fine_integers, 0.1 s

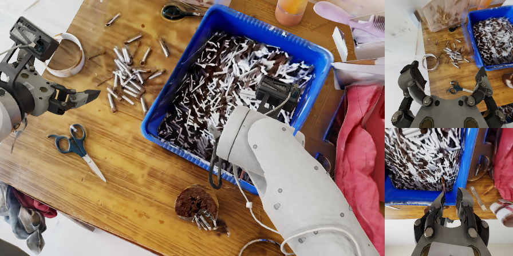R 480 -132 101, 24 -4 -97, 2 -100 4, 26. L 456 230 175, 81 -14 -57, -18 -98 -1, 121. Camera 208 -123 1008, 28 13 -95, 43 -90 0
47992,-13214,10100,30773,318,3730,2580,45609,22954,17524,27060,-2603,14237,12060

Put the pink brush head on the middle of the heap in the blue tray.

47889,-11720,9621,30948,260,3778,2024,45609,22954,17524,27060,-2603,14237,12060
